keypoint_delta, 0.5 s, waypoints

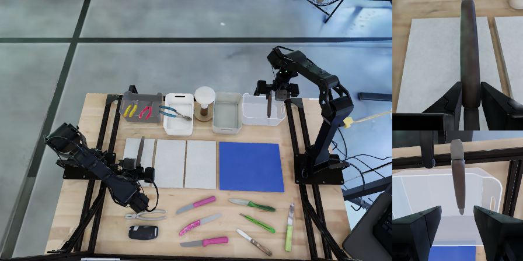R 356 916 601, -3 100 -7, 99 3 -10, 44. L -252 960 288, 6 70 71, 100 1 -10, 17. Camera 1024, 0 90 43, 100 0 0

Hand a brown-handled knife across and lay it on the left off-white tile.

R502510502500502498509500503 L495509497476500503509501498
